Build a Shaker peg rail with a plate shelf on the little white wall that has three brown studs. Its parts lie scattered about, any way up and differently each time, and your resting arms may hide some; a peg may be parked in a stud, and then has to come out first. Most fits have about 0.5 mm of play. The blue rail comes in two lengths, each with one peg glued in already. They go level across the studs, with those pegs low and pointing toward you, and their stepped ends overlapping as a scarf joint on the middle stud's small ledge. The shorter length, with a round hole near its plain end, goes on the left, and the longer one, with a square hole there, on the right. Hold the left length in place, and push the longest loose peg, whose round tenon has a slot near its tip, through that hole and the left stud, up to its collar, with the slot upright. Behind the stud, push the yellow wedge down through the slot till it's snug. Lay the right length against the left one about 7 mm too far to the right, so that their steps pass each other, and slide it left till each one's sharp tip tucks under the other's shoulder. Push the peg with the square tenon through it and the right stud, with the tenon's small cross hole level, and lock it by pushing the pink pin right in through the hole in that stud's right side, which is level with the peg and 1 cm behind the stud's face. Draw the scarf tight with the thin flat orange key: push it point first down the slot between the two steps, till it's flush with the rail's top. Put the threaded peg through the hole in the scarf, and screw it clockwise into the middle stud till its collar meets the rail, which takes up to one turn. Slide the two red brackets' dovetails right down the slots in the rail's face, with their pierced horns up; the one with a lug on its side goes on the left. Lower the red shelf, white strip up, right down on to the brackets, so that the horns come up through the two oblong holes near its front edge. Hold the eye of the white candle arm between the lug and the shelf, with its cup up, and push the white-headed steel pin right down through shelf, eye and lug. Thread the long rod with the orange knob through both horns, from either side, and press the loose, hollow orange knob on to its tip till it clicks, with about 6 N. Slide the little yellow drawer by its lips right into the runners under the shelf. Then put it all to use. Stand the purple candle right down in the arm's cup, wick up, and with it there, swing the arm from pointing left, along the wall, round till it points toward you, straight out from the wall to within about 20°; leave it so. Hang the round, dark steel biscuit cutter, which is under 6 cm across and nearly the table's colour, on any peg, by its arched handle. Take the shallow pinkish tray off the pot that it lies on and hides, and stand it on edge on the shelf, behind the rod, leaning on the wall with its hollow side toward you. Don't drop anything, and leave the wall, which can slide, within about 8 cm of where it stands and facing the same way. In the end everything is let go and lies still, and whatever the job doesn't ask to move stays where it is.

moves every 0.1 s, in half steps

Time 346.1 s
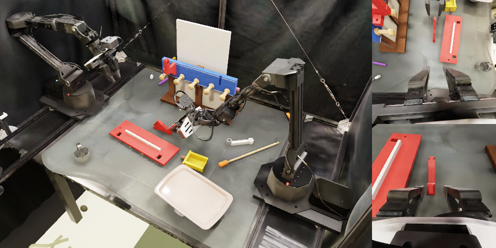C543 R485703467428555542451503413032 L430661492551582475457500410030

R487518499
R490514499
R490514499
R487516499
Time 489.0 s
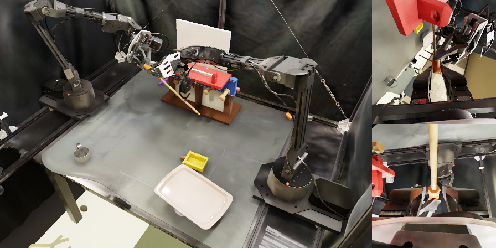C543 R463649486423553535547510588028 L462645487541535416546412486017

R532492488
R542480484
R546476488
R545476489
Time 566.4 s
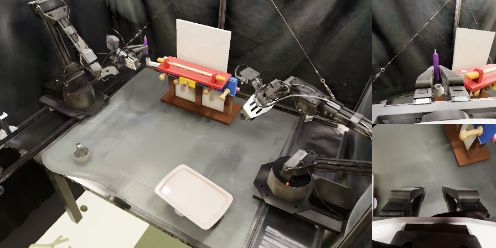C543 R546663437460580544429504429029 L455644525574479564565497424011

L505516488
L502508491
L502502491
L504500493
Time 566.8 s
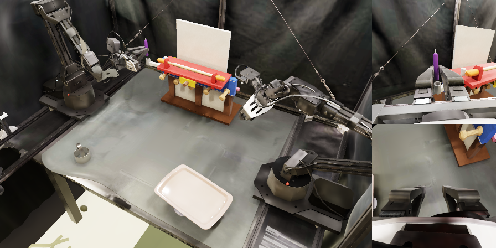C543 R546663437460580544429504429029 L455645525574478564565497424011

L504500493
L503500494
L501498496
hold
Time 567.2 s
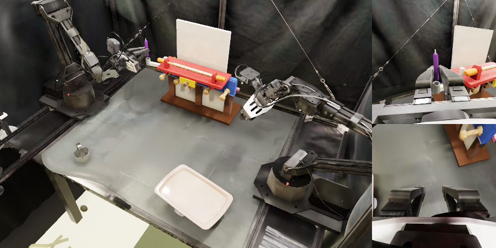C543 R546663437460580544429504429029 L456645524574478563564497423011

hold
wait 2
L497504503503500497490
L496510507504500493490
L496508507503498494490
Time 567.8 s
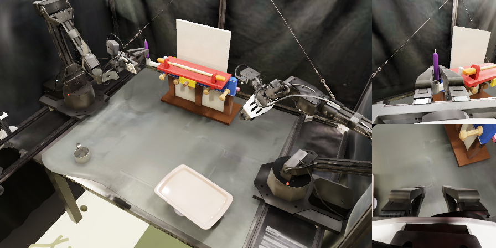C543 R546663437460580544429504429029 L456646524575475562563496422011

L498504509
L498502509
L498502509
L498502509
L498502509
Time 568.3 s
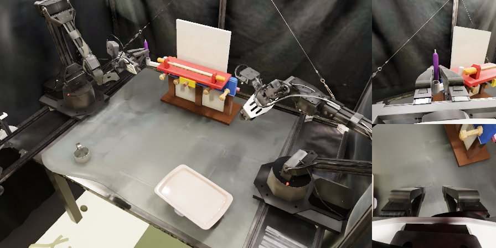C543 R546663437460580544429504429029 L456647524574474562563496423011

L496502507
L497500506
hold
hold
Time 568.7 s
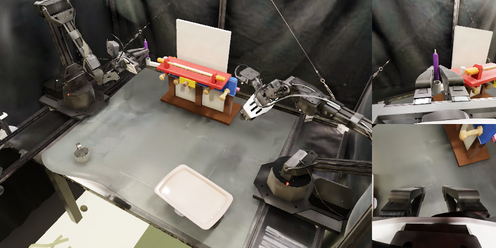C543 R546663437460580544429504429029 L455647525573474563564496423011

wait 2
L499504499
L500508497501500501490
L500510497
L500508497
L501506499
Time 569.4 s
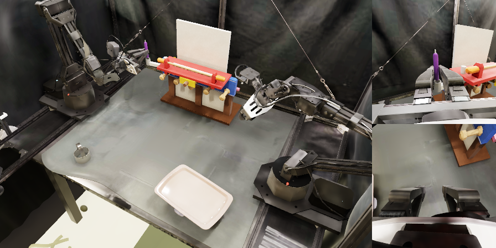C543 R546663437460580544429504429029 L455648525573474563564497424011

L501506499
L500508497
L500506497
L500506497
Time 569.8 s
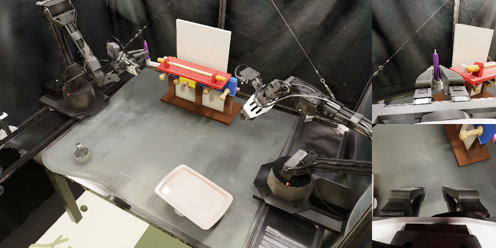C543 R546663437460580544429504429029 L455648525573474563564497424011

L501506499
L501508499
L501508499
L500508497
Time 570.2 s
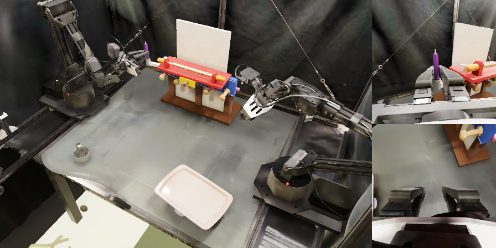C543 R546663437460580544429504429029 L455649524574474563564497423011

L500510497
L501514499
L501516499
L500512497
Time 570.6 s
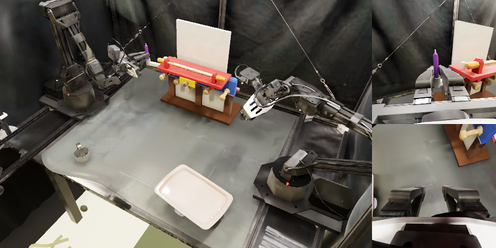C543 R546663437460580544429504429029 L456651524574474563564497423011

L500510497
L501508499
L501510499
L501510499
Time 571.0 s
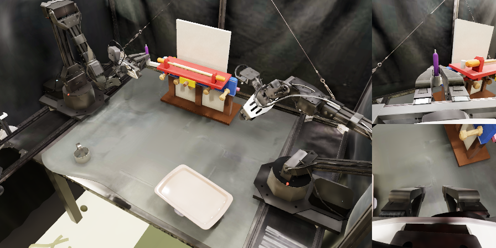C543 R546663437460580544429504429029 L456652524573474563564497423011

L500508497
L500506500
hold
hold
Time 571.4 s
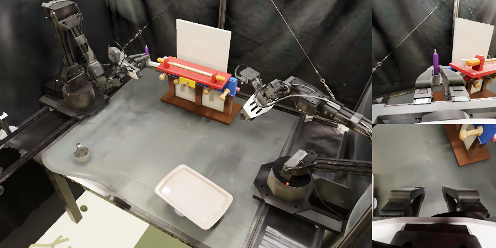C543 R546663437460580544429504429029 L456653524573474563564497423011

hold
L500504497
L500504497
L499506499
L500508500
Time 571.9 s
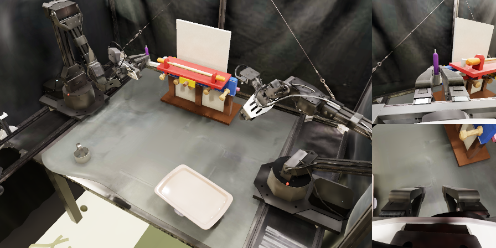C543 R546663437460580544429504429029 L456653524573474563564497423011

L501508499
L500500500
L500500500500500500490
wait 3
L500500500500500500528
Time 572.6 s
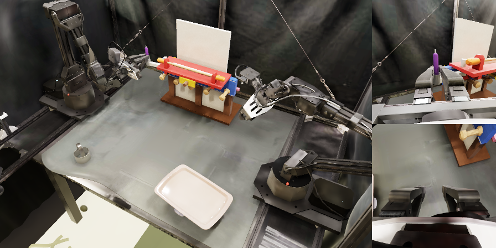C543 R546663437460580544429504429029 L456653524573473563564497423014

L501500499500500500528
L500500500500500500522
L501500499500500500505
hold
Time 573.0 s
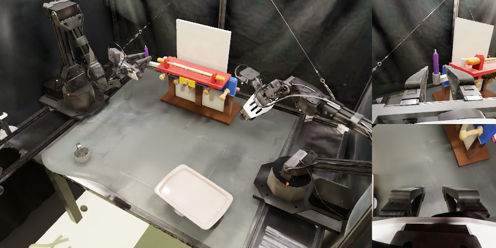C543 R546663437460580544429504429029 L456654524573473563564497424037

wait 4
L485504489
L472508477
L460514461
L455518457
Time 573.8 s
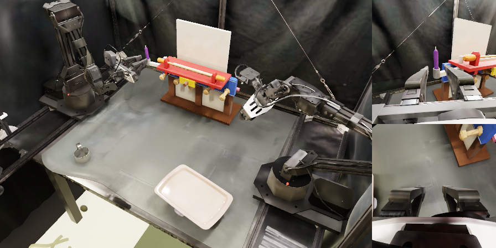C543 R546663437460580544429504429029 L451655520573474563565496424037

L466518466495496512500
L478516477490492523500
L485512484480484544500
L489506482470480557500
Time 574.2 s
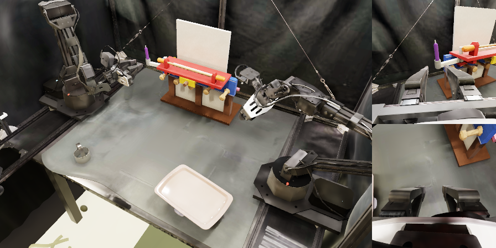C543 R546663437460580544429504429029 L447658517571491570570506429037

L488490489470476570500
L489476498474472576500
L487466515479470580500
L486462530482466583500
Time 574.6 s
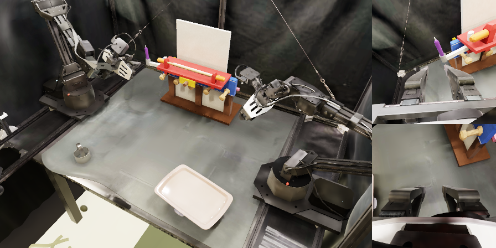C543 R546663437460580544429504429029 L445654518551531580571537440037

L486456536475474585500
L486450536466480582500
L492436530451498569500
L494426524439512556500
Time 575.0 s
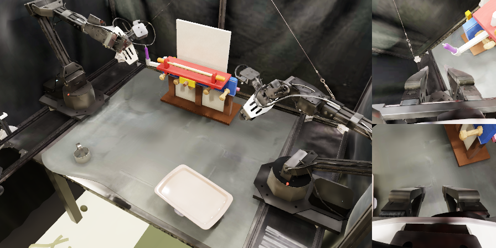C543 R546663437460580544429504429029 L443647525518566573548559435037

L502406515438530530500
L506394508440544513500
L513390498449556497500
L517390496458562489500
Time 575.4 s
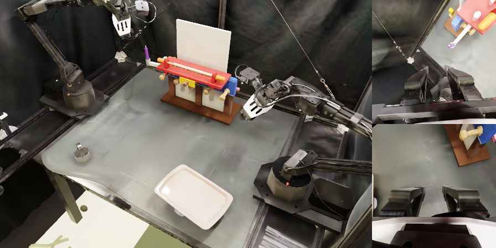C543 R546663437460580544429504429029 L443631527522589540517538409037

L525412490470562492500
L532434488478560494500
L545478486482556508500
L555512490485554519500
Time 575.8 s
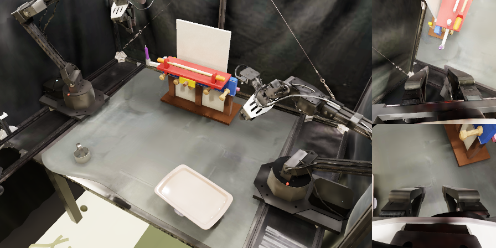C543 R546663437460580544429504429029 L447625526528594518479524405037

L556544494485544529500
L552560496485536532500
L542562498486528530500
L534558498487522526500
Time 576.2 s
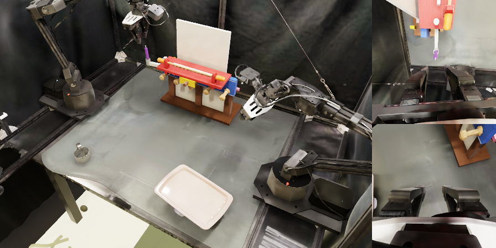C543 R546663437460580544429504429029 L455637525508600505455508411037

L525550499490516520500
L523546499492512515500
L516538501495506506500
L511536502
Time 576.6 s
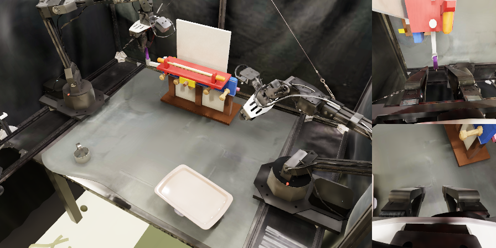C543 R546663437460580544429504429029 L457646525497600500449499414037

L509534502
L507532501
L507532501
L507532501
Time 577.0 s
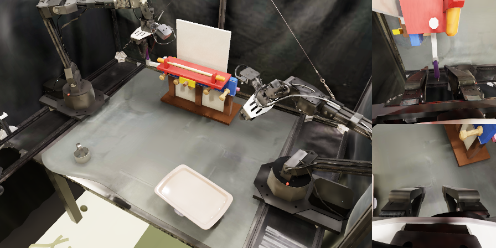C543 R546663437460580544429504429029 L458653525497600500449499414037

L507530501
L507532501
L507528501
L507526501
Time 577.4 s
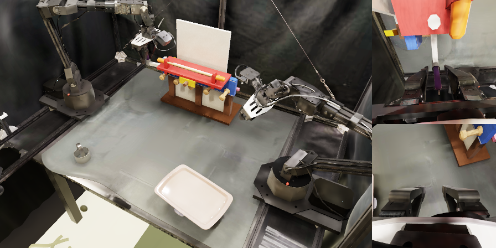C543 R546663437460580544429504429029 L457660525497600500449499414037

L507514501
L507504501
L507496501
L507494501
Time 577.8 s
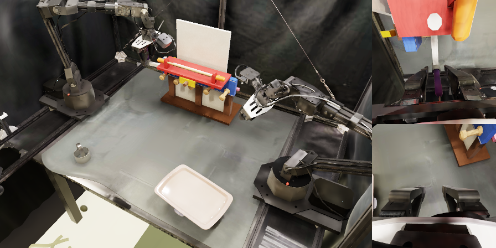C543 R546663437460580544429504429029 L458662525498600500449499414037

L506494503
L504494501
L503494500
L503494500
L501496501
L501496501
L501496501
L503496500
L503496500
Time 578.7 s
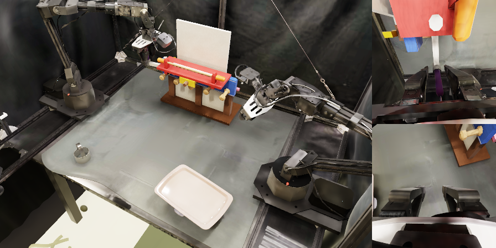C543 R546663437460580544429504429029 L458662525499600500449499414037

hold
hold
L498498490500492500492
L495498482500484500492
L492500474499478501495
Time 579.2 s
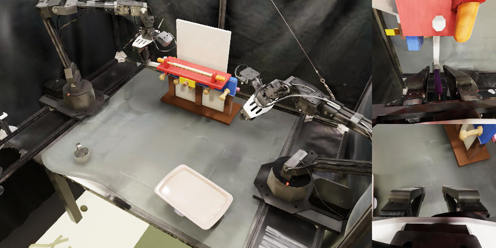C543 R546663437460580544429504429029 L458661524500600500455500411031

L488500468500476503500
L488504465500476503500
L488506465500476503500
L487508467499476504500
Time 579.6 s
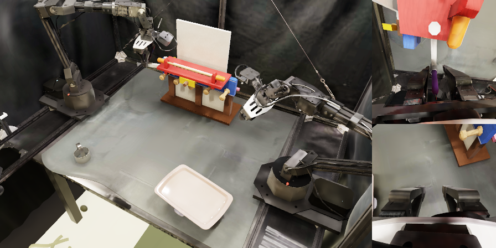C543 R546663437460580544429504429029 L458660519500600500470500405031

L487508467499476504500
L490508467500476503500
L491508465500476503500
L494508465500476503500
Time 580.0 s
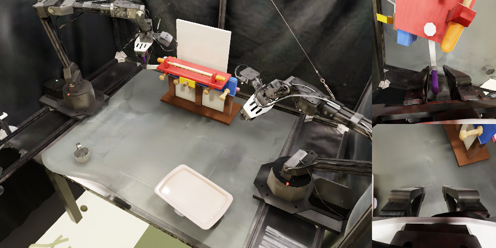C543 R546663437460580544429504429029 L457660515501600499486499401031

L495508466500476503500
L497508468500474503500
L500508467500476503500
L503506467500476503500
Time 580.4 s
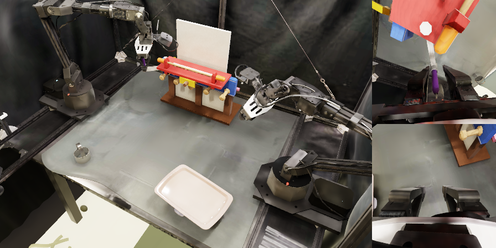C543 R546663437460580544429504429029 L457660510501600499503499400031

L504508469500476503500
L510508468500476503500
L510508468500476503500
L511506470500474503500
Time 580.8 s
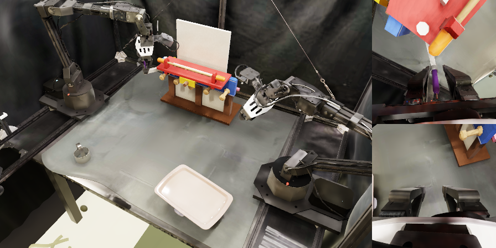C543 R546663437460580544429504429029 L458660506501600499519498402031

L514506470500476503500
L515508471500476503500
L515508471500476503500
L517508472500476503500
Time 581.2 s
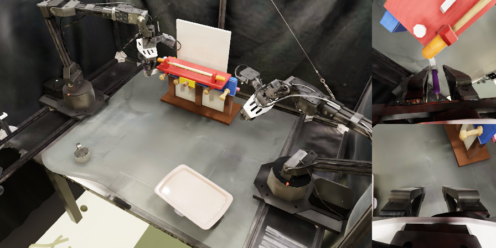C543 R546663437460580544429504429029 L461660502502600498535498406031

L520506475500476503500
L520506475500474503500
L520506475500474503500
L521506476502476504500
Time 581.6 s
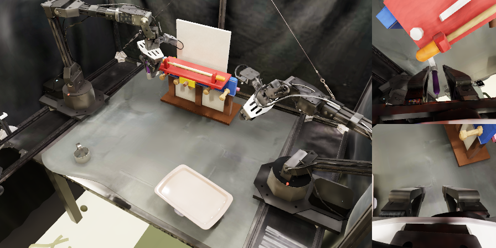C543 R546663437460580544429504429029 L464659498502600498551497414031

L523508478500476506500
L520508481502478504500
L516510482502482504500
L509510487502490504500
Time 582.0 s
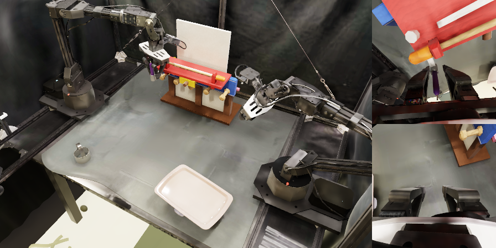C543 R546663437460580544429504429029 L468660496502600498562497421031

L502508491
L500508494
L498506496
L497506494
L498508496
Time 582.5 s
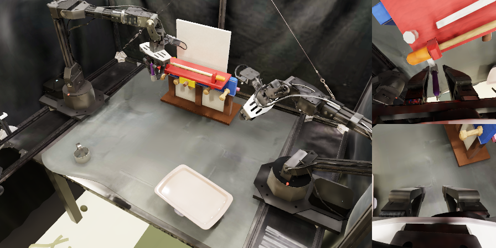C543 R546663437460580544429504429029 L468660496501600498562498422031

L498506496
L499504499
hold
hold
hold
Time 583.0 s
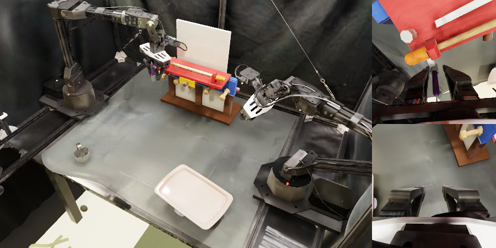C543 R546663437460580544429504429029 L468661495500600499562499422031

L500500500500500500511
L500498500500500500511
L500480500500500500508
L500462500
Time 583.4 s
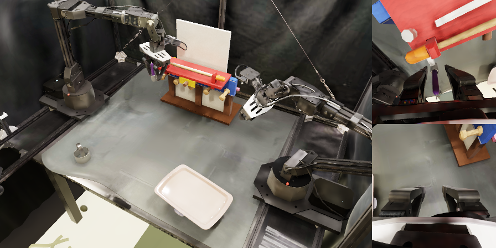C543 R546663437460580544429504429029 L468659495500600499562499422041

L501444501
L500432500
L494442495500502500500
L488456492499504501500
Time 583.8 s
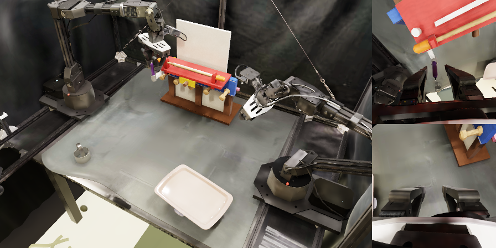C543 R546663437460580544429504429029 L467650495499600499562500421041

L466476478499514504500
L449486467499520504500
L428494449499534507500
L418498439498542511500
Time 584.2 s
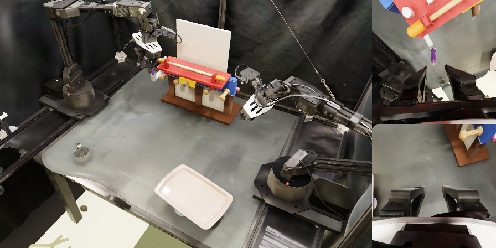C543 R546663437460580544429504429029 L461648490496600499554501416041

L417508425498552517500
L421514415498560520500
L427524407500564521500
L433532404501566525500
